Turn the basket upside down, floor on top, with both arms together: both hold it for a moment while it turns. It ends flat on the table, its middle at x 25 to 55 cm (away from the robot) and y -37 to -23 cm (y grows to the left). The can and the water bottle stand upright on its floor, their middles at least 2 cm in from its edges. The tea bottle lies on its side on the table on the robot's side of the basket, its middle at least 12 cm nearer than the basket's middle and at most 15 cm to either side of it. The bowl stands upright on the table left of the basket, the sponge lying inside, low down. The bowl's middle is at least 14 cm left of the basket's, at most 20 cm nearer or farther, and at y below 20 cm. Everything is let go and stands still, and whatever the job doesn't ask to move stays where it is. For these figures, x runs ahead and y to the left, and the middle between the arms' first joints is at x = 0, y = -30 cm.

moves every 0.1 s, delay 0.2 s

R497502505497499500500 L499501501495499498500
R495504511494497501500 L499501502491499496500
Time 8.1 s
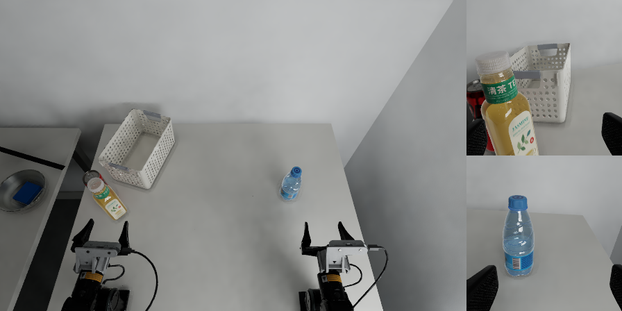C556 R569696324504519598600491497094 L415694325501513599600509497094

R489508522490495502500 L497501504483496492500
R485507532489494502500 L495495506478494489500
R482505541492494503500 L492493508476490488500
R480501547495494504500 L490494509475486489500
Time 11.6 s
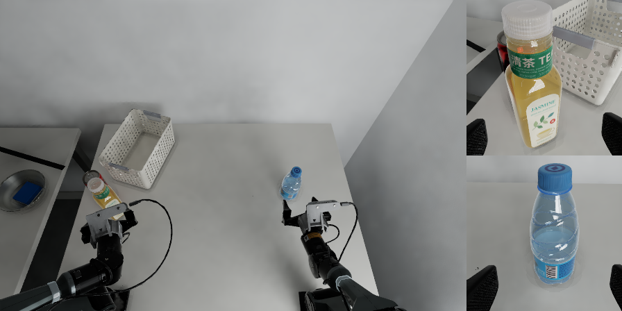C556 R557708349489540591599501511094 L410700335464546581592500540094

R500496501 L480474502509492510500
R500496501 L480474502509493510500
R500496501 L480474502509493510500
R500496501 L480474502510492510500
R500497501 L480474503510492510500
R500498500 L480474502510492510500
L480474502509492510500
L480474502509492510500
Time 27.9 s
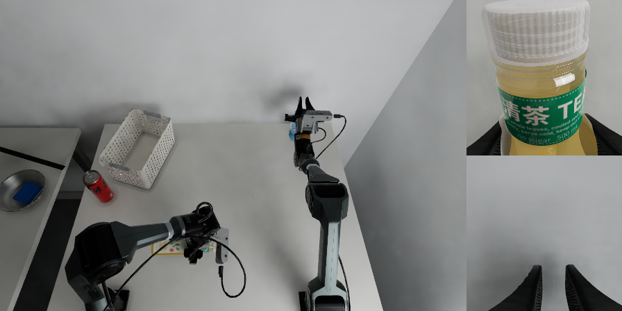C556 R569684442504476597600498496022 L470726316477597501498501400057

R501489498 L489494490495498505490
R501489498 L489495491496498505490
R501488498 L489495491496498505490
R501488498 L488495491496498505490
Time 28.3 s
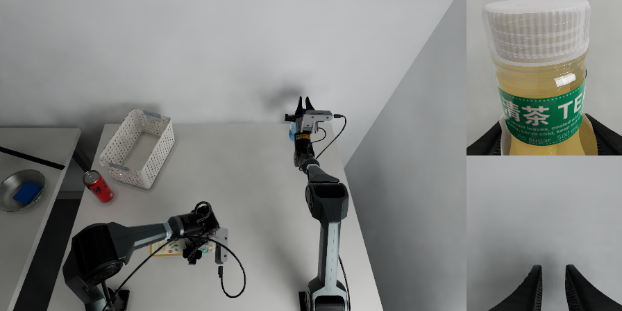C556 R569684442504476597600498496022 L470725315477597500499500400057

R501489498 L488495491496498505490
R501489498 L488495491496498505490
R501489498 L489495491496498505490
R501488498 L488495491496498505490
R500489498 L489496492496499505490
R500490498 L491497493497499505490
R500490498 L491497493497499504490
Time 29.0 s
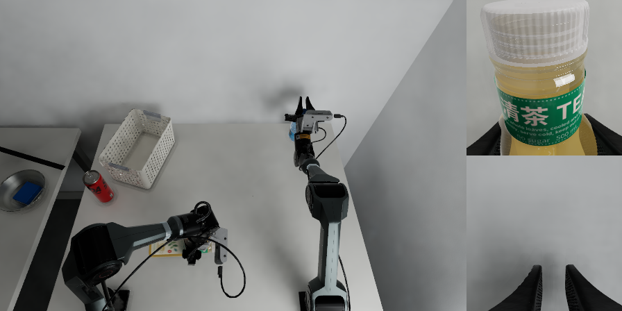C556 R569683442504476597600498496022 L469724314476597499500499400057

R500491498 L491497494497499504490
R500491499 L491497494497499504490
R500491499 L491497494497499504490
R500491499 L491498494497499504490
R500497499 L492503494497499504490
R500503500500500499490 L494508496498499504490
R500508501 L494514497498499503490
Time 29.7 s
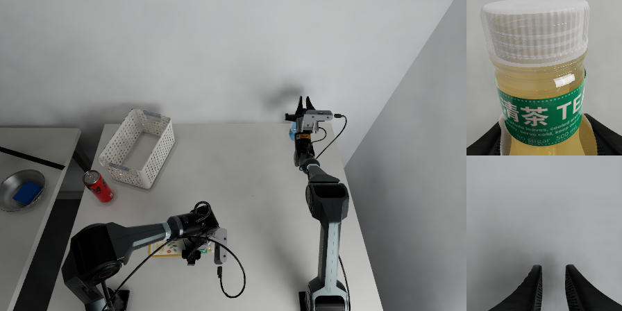C556 R569683442504475597600498496022 L469724314475597499500499400057

R501514502498500499490 L494518497498499503490
R501519503 L494520497498499503490
R501523503497500498490 L494520498498499504490
R500523503497500498490 L494519498498499504490
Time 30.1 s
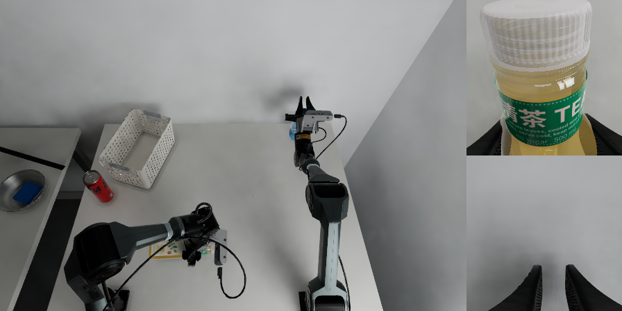C556 R570683442504475597600498496022 L469727314475597499500499400057

R500521503497500498490 L494520499498500503490
R500514502 L494517499498500503490
R500509501 L494513499
R499507501499500499540 L495512498499500502539
